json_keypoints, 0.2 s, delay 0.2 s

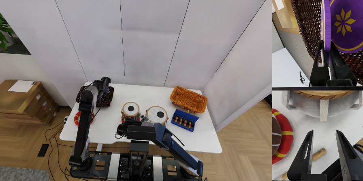R 225 -49 116, 52 -47 -71, -66 -75 1, 37. L 493 395 132, 28 71 -65, -23 -61 -76, 7. Camera -130 13 928, 65 2 -76, 6 -100 2
{"right": {"points": [162.4, 7.6, 201.2, 243.8, -27.5, 115.6, 206.2, -70.1, 116.1]}, "left": {"points": [460.1, 310.1, 209.7, 490.1, 386.8, 121.3, 496.4, 403.1, 141.8]}}

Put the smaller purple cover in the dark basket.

{"right": {"points": [162.4, 7.6, 201.2, 244.3, -27.1, 115.6, 205.9, -70.6, 116.1]}, "left": {"points": [465.9, 327.0, 177.6, 496.0, 405.8, 91.6, 500.7, 418.0, 106.8]}}
